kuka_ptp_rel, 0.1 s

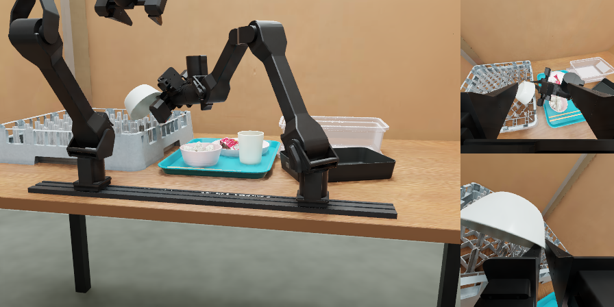R joints 47 123 75 40 -13 -35, 383 225 179, 49 86 -13, 76 -36 54, 3. L joints -10 55 87 -66 -1 0, 243 206 390, 82 -13 -56, -16 -99 -1, 85. Camera -877 -260 319, 95 20 -23, 21 -98 0

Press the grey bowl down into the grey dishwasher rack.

R: PTP_REL {A1 0.00, A2 -0.11, A3 0.73, A4 -1.47, A5 -0.28, A6 -0.30}
R: GRIP(0.0)
L: GRIP(86.0)
